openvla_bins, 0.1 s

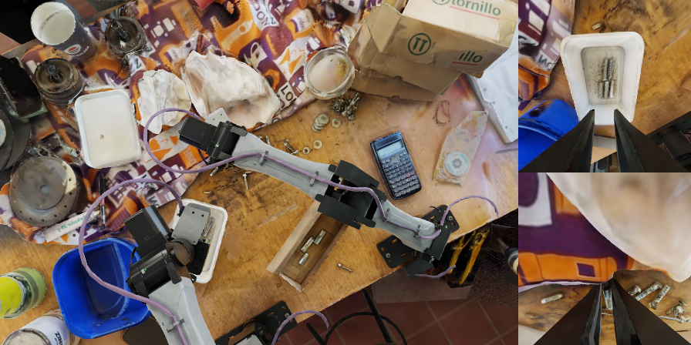R -61 -58 937, 1 -4 100, 85 -52 -3, 13. L -155 161 816, 1 4 100, 95 30 -2, 24. Camera 948, 0 -4 -100

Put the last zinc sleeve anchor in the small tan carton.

128 129 128 128 128 128 25 128 128 128 128 128 128 72
